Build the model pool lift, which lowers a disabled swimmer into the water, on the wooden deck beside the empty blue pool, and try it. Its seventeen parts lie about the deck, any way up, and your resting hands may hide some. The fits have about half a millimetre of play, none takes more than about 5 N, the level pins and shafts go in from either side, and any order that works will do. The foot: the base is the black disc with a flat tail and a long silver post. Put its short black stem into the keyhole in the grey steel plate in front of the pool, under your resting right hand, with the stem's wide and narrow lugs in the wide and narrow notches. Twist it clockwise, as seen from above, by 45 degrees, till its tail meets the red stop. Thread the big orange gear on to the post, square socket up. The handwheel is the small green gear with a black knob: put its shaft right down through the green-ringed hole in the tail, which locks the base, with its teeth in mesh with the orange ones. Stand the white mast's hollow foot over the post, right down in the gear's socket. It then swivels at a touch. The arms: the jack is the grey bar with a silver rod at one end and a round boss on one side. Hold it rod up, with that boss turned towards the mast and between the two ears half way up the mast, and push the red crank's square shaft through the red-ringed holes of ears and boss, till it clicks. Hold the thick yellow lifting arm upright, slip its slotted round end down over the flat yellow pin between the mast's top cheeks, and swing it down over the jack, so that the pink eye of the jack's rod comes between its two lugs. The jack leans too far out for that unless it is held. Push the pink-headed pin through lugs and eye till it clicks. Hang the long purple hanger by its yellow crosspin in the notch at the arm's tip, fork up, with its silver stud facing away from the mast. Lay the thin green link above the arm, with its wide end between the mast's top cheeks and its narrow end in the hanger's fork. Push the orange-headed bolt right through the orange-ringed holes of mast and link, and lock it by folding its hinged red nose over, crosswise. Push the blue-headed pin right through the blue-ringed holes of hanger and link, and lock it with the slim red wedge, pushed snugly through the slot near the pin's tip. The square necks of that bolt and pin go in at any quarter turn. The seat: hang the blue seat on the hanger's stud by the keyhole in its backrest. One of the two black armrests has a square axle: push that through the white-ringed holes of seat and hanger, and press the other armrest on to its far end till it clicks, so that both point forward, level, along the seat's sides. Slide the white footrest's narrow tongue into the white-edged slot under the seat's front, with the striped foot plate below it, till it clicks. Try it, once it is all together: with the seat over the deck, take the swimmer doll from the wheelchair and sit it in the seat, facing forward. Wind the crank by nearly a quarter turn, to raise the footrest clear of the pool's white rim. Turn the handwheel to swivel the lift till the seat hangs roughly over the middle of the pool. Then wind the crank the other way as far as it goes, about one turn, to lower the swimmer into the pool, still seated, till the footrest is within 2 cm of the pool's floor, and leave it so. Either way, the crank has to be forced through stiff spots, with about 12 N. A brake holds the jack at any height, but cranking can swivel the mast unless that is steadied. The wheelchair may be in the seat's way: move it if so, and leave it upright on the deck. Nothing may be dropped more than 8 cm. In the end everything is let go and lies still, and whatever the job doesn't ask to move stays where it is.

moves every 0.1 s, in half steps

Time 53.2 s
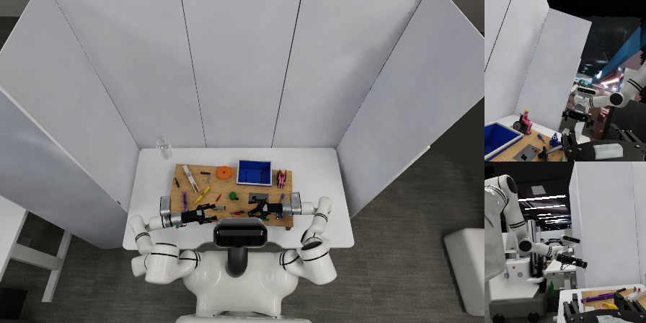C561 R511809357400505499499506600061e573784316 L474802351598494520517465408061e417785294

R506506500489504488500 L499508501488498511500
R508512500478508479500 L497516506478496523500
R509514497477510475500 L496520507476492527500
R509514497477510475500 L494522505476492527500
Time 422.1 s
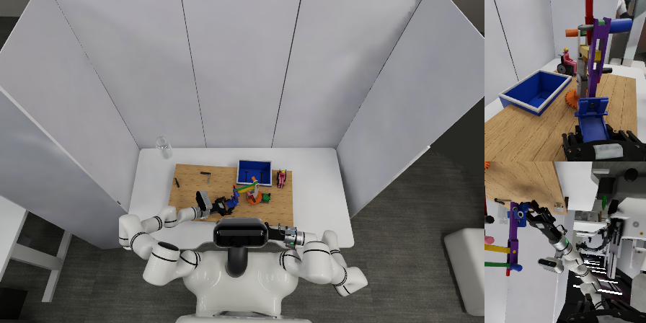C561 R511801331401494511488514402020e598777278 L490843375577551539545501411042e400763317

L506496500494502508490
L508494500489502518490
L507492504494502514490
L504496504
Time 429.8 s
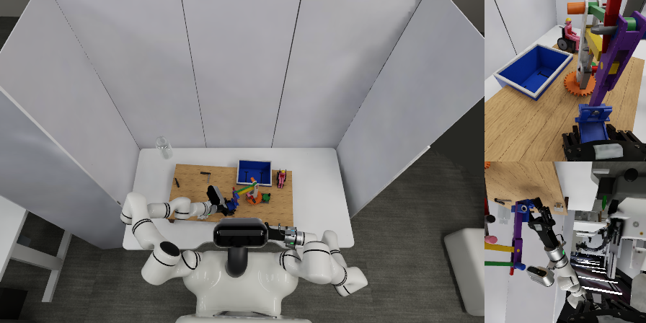C561 R511801331401494511488514402020e598777278 L490845373559574533550500413050e404749332

hold
L485482492
L471464486
L453460508501488501500
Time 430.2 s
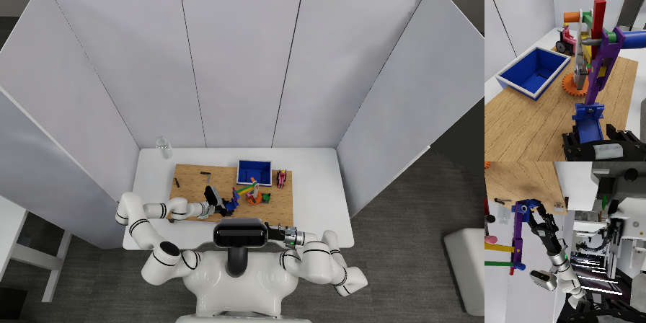C561 R511801331401494511488514402020e598777278 L488840372559573533550499413050e400746330

L448464529503476500500
L449476545506468497467
L453484552504464496467
L459492552504462496478
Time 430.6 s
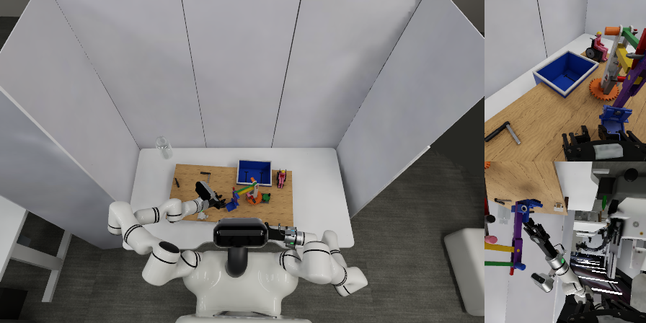C561 R511801331401494511488514402020e598777278 L478835381551571549568501427020e395749322

L463492554506464495495
L463502551506464495500
L461508555504464496500
L461520552504464496500
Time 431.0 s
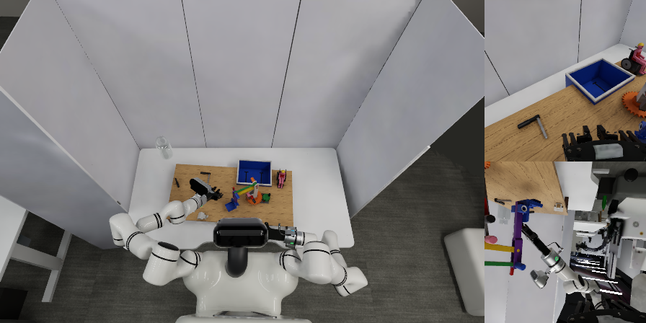C561 R511801331401494511488514402020e598777278 L471834393539566564585501447018e397760315

L461524555506462495500e537572466
L464536550504464496500
L469538546504468496500
L481526529503478497500
